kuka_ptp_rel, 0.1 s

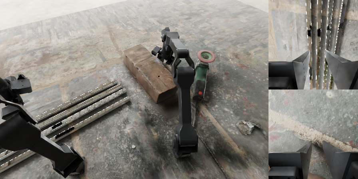R joints -6 147 131 -61 6 42, 542 -301 15, 21 -13 -97, -74 -66 -7, 24. L joints 39 96 91 -85 0 105, 229 416 176, 0 0 -100, -91 -41 0, 34. Camera -118 3 709, 56 -9 -82, -14 -99 1

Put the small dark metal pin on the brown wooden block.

R: PTP_REL {A1 -0.01, A2 0.32, A3 0.64, A4 -0.54, A5 0.00, A6 0.00}
R: GRIP(20.5)
L: GRIP(34.4)
